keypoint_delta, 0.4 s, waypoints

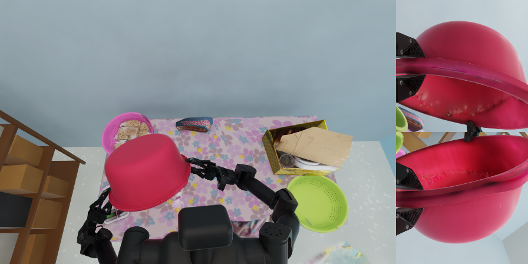R -80 1039 324, -93 -28 23, 36 -64 68, 26. L -441 1044 187, 54 -29 79, 73 64 -26, 24. Camera 1370, -2 90 44, 100 2 0

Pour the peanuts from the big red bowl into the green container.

R500504499508487518489519484 L502503501483486505517517493
